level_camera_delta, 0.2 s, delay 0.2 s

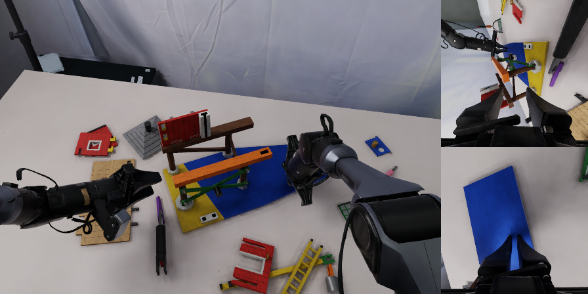R 177 710 451, -4 96 29, 14 29 -95, 9. L -148 616 374, 78 42 46, -44 90 -6, 45. Camera 734, 0 79 61, 100 0 0

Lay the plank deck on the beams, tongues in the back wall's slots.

R499511494496501500499 L482513524472473497503
